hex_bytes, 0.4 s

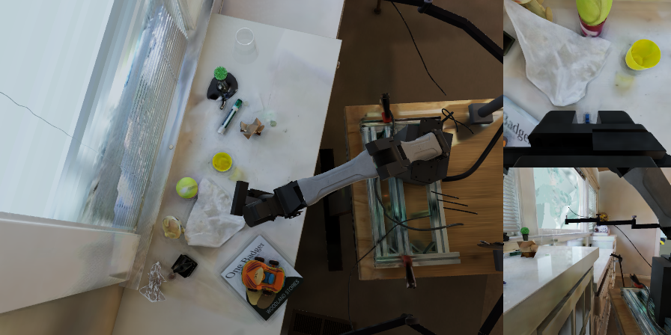R 25 1365 116, -45 89 9, 19 0 98, 6. Camera 1380, -1 99 17, 100 1 0

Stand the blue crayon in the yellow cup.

86481477B7E687B812FFF
